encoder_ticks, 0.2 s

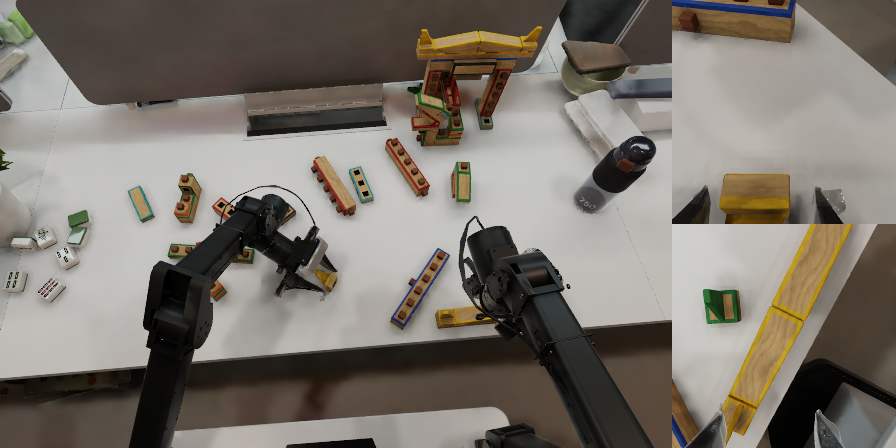R joints 7 77 67 -74 14 69, 243 -314 138, 12 -24 -96, -88 -47 1, 44. L joints -24 145 116 -69 58 102, 358 -11 25, -43 -75 -50, -87 50 -1, 48. Camera 39 -28 903, 46 -1 -89, -7 -100 -2
2133,2926,2809,1210,2210,2833,44,1778,3695,3364,1259,2709,3207,48

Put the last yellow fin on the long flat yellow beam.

2133,2926,2809,1210,2210,2833,44,1774,3695,3352,1286,2711,3190,49
